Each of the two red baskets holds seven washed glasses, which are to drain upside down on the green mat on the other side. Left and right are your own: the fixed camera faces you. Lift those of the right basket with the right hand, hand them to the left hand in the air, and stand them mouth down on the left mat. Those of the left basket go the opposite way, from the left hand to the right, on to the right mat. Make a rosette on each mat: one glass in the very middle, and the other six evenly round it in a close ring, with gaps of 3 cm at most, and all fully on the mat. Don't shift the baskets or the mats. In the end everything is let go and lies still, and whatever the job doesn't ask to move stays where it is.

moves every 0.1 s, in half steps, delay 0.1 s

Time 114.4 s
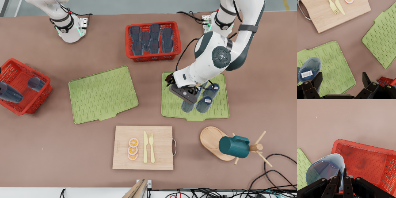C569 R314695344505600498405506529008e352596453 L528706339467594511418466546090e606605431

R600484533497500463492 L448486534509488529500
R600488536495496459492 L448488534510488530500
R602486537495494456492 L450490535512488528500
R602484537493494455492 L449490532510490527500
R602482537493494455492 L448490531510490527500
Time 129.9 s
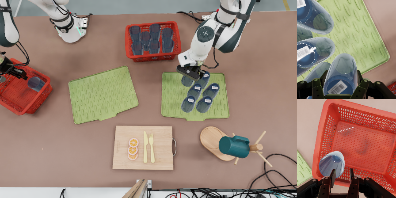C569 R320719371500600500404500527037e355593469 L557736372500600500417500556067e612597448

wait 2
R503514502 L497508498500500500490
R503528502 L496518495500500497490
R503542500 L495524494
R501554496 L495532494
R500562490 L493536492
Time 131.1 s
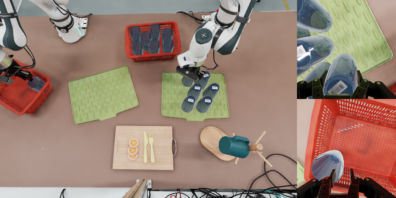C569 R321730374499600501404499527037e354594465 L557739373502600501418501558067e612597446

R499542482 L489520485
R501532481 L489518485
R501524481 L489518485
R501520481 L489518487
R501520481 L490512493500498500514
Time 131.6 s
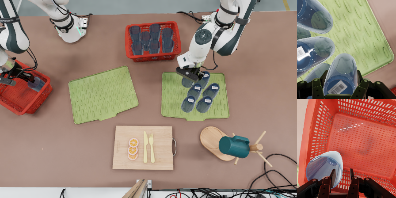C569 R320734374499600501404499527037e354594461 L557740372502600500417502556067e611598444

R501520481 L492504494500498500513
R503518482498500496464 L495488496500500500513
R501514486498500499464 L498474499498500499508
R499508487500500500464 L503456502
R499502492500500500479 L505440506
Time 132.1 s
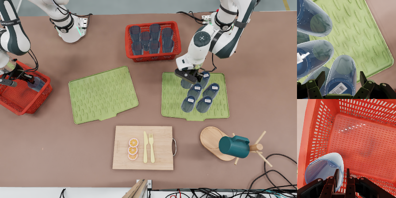C569 R321736373500600500404500527015e353595459 L555741370501600499417501556080e611599442

R499498494500500500492 L509416512
R497500500501502498492 L510396517
R499488502501502498492 L503382520
R498474503 L496378522
R498472503 L495404524
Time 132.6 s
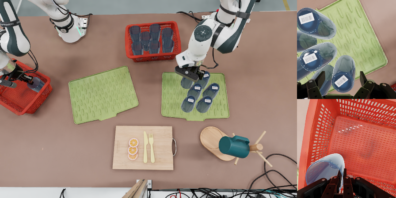C569 R321736371500600500404500527008e353595458 L554729368502600499416503554080e612597448

R499446504 L483418523505504504500
R501422506 L473428523507504508500
R503396510 L466440520509502514510
R503376512 L460446518510502517510
R503376517 L464454518510502517509
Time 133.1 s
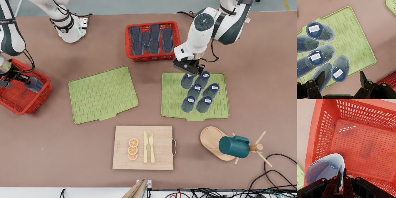C569 R320729369502600501404501527008e353595460 L549716368499600499415499553085e612595455

R502376521 L463460520510500520500
R499378524 L460464520511500523500
R498382526 L459468519512500524500
R502382524500500507492 L454470516511500525500
R505382524500500507492 L449472512512498528500
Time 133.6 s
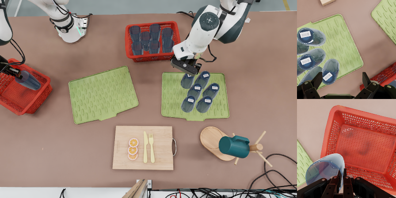C569 R321711369504600500404503527008e355593471 L540711368486599503414486549090e612595455

R508396523500502507492 L453478510510500527500
R529410521501502506492 L444480506510498530500
R549422518500502503492 L433480503510498534500
R571442515499502492492 L423480500512496538500
R585458513495500479492 L418480497512496541500
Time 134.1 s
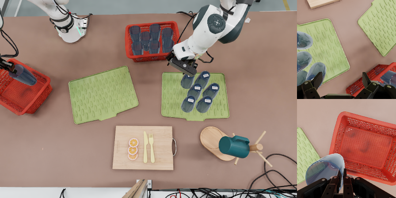C569 R326697368505600500403505525008e357593477 L531707368469595507415469543090e612595454

R592470513493500465492 L416480496512496541500
R592478513494498458492 L418480494510494540500
R591482515492496454492 L416478493509494542500
R588486515491494451492 L415476495509494542500
R589490513492494450492 L415476495509494542500
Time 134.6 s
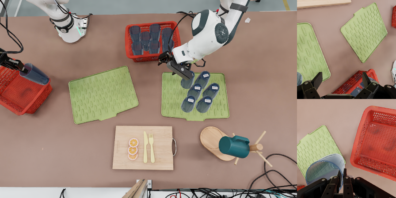C569 R344694366529595497407529523008e356593478 L517704367447584512423447534090e611596449

R592496513492494450492 L415474495508494540500
R592500510494492451492 L415474495508494540500
R593504509494492451492 L414472492506494542500
R591504507494492451492 L414472492506492542500
R591504507495492449492 L415472490506492542500
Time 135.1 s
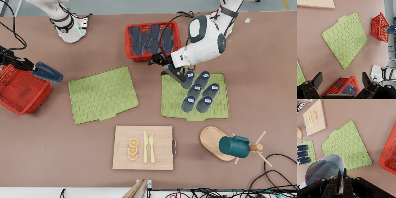C569 R362693365560580493422560517008e354593476 L502701366429569514435428525090e609599443

R591502507495492449492 L415472490506492542500
R591502507495492449492 L415472487506490542500
R590502506495492449492 L415470487505490541500
R591502507495492449492 L416470486505490541500
R591502507495492449492 L416468486505490541500
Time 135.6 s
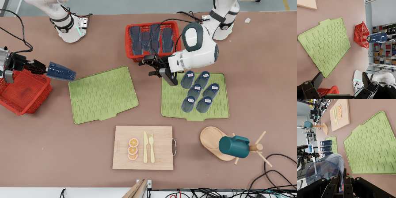C569 R380694363583555493446583510008e354594465 L488698365414549512453413515090e607602435

R591500507493492448492 L416466486506490542500
R591500507495492446492 L416464486505488544500
R590498506495492446492 L416462486505488544500
R590498506496492448492 L418462487505490544500
R590498502495492449492 L418460487505490544500
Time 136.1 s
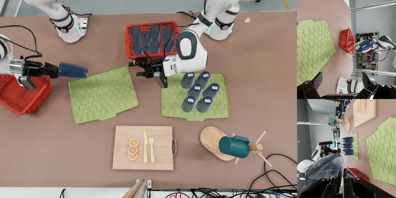C569 R398695362597523494477597504008e355597450 L474695363404528508472404506090e604608427

R592496500496490455492 L417458484505490544500
R587496499496490465492 L423460483504488538500
R566492501498492476492 L439464485500490530500
R556488501499494484492 L448464487498492523500
R546480504500496490492 L457462488497494518500
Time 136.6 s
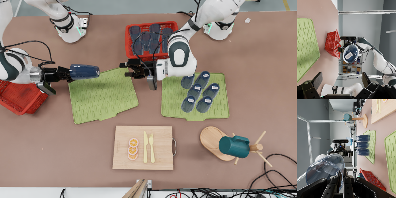C569 R413698361600500497500600500008e358604436 L461693362401509504491400499090e600615418

R541478505500496493492 L463462490498494516500
R537478510501496496492 L467462491497494515500
R530482510 L473466493495494514500
R526486509 L478468493495494511500
R524488508 L478470493495494511500
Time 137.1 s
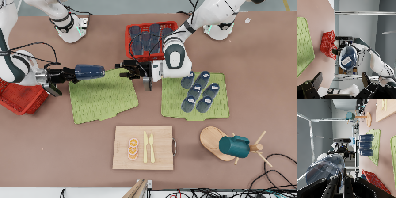C569 R420697360600497498503600500008e360605434 L456691361400505504495400498090e598619416

R524490508 L479470495496494509500
R527490507 L478472493496494509500
R527490507 L479472495494494508500
R520490510 L482474494494494508500
R513490509 L488476493495494506500
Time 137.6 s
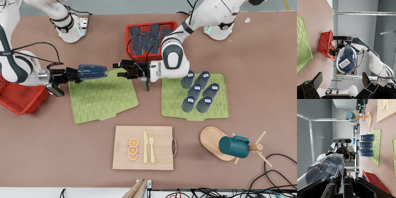C569 R423697359600497498503600499008e361605434 L453690361400503504497400498090e597620415

R508490509 L490476493495494506500
R507490508 L492476494494494505500
R506490509 L492476494494494505500
R506490509 L494480498495496504500
R506490509 L498486499
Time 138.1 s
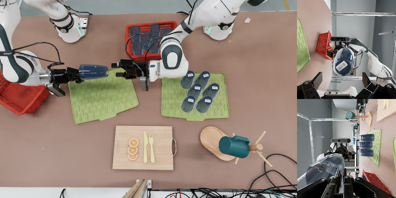C569 R424697360600497499503600499008e361605434 L452688360400501502499400499090e597620415

R504490508 L501492498
R501490506 L505496496
R498490503 L507498498
R495490504 L506500499
R495490504 L503500502
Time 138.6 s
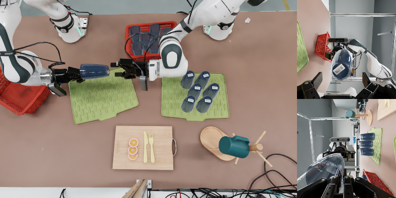C569 R425697360600497500503600500008e362605434 L451687360400500501500400500090e597620415

R495492504 L501500506
R498492506 L501502506
R500496507 L502502504
R501500508 L502502504
R500502507 L502502504
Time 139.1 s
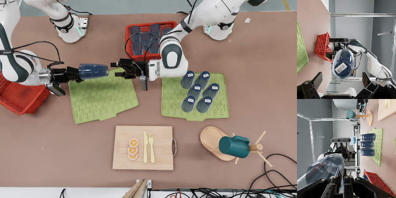C569 R424695360600496499504600500008e361604435 L451687360400500501500400500090e597620415

R499504504 L502502504
hold
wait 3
L490498500
L477500501499498502500
L456500500
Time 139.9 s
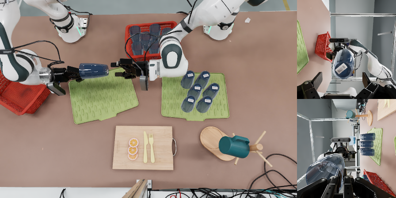C569 R425696361600497499503600501008e361604435 L451687360400500501500400500090e596620415

L435502497500494503500
L422502492500494503500
L415506487
L421508482
L431510476
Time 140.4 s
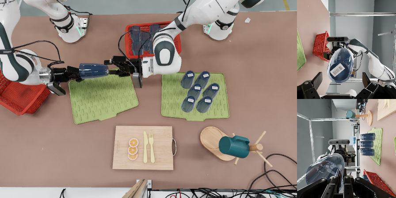C569 R425696361600497499503600501008e361604435 L443686363400501500499400501090e592622415

L445512474
L453512476
L467512478
L474512481
L480510483
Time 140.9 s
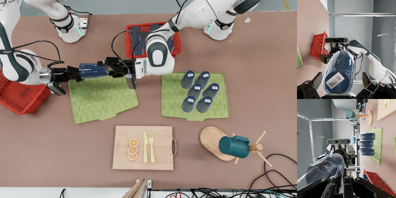C569 R425696361600497499503600501008e361604435 L436686362400500499500400500090e588627414

L483510485
L485510487500500500460
L484512488502500501460
L485512489502500501460
L488506493502500501460
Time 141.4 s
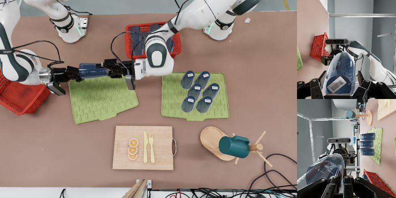C569 R424696361600497499503600501008e361604435 L435687360400500499500400500069e587628413

R504500501 L490498497502500501460
R509498504 L496498499500502500460
R511498505 L497498500500502500460
R512498507
R512500507
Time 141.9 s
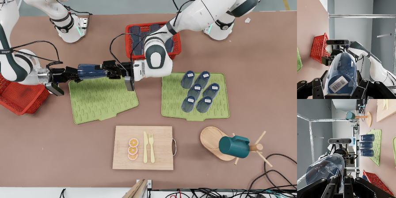C569 R423696360600497498503600500008e361604435 L434687359400499498501400500066e586630413

R512500507
R512500507
R512500507501498498529
R510500507501498498529
R497500508501498498529 L513498502
R481500506501498498518 L529498504
R452500502501500498506 L556498504
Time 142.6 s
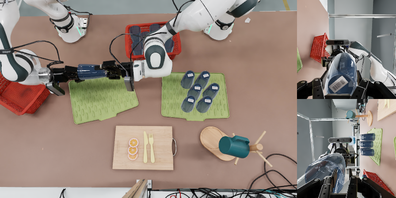C569 R424696361600497499503600500034e361604435 L434688359400499498501400500066e586630412

R430500498 L581496508
R423500493 L605496512
R425502490 L620492519
R449504492 L627494523494506491490
R470506493 L628496529493508482490
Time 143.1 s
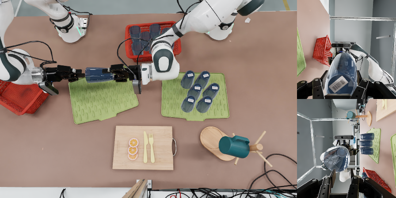C569 R414695361600497499503600500037e358604435 L444690355400499497501400499066e591627412

R485508494 L626500531490512470490
R489508495 L625502532490514463490
R489508495500500500540 L626508528489516455490
R489508495500500500540 L627512523489514450490
R491508496501500498540 L626516521489512447490
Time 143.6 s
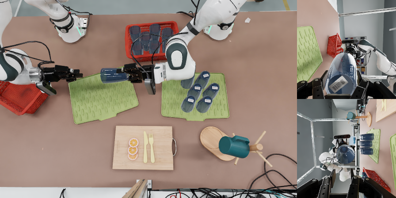C569 R413695361600497499503600500043e357604435 L462693355402517505483402508066e599617417

R492508497501500498540 L626518521489512447490
R497506498500500500528 L626520521488512449490
R498504499500500500516 L626522521488510449490
L627524519488510449490
L627526519489510447490
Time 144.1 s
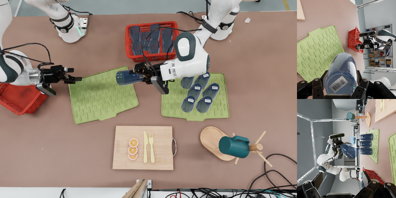C569 R412696360600496499504600501090e357605434 L479696354412547511456413521066e603608426

R500496500 L626524521489510447490
L625522522491510448490
L624522524491510451490
L625522525491510451490
L627522526492510450490
